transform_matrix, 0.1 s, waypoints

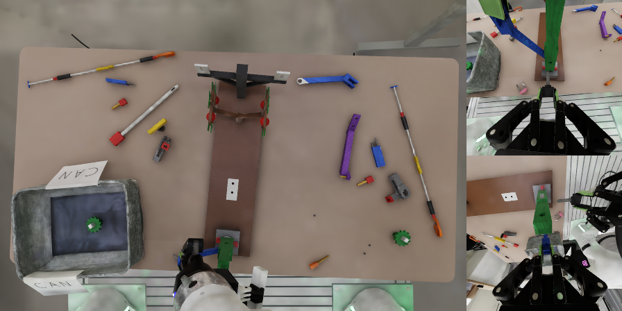R 261 103 229, 3 32 -95, -99 11 0, 20. L 146 45 118, 68 -9 -73, -13 -99 0, 30. Camera 455 -8 852, 2 2 -100, -1 -100 -2
right matrix: -0.102 -0.994 0.034 0.261 -0.941 0.108 0.319 0.103 -0.321 0.001 -0.947 0.229; gripper: 0.020
left matrix: 0.719 -0.132 0.682 0.146 -0.099 -0.991 -0.088 0.045 0.687 -0.004 -0.726 0.118; gripper: 0.030

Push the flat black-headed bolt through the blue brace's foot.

right matrix: -0.102 -0.994 0.034 0.261 -0.942 0.107 0.319 0.103 -0.321 0.001 -0.947 0.229; gripper: 0.000
left matrix: 0.711 -0.132 0.691 0.151 -0.103 -0.991 -0.083 0.041 0.696 -0.012 -0.718 0.116; gripper: 0.000
